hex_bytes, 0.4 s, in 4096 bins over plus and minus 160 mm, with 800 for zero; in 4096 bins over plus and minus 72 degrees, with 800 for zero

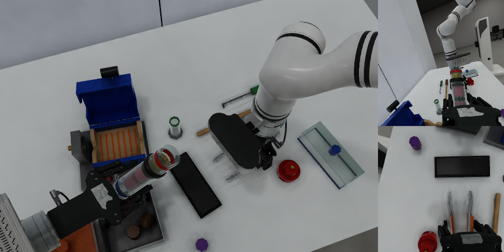R 129 665 237, 0 100 0, -55 0 84, 59. L -83 526 139, 78 26 57, 52 23 -82, 34. Camera 679, 0 92 40, 100 0 0

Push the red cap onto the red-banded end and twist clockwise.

78770158E7FD7FD86F491800800800800800800AF0
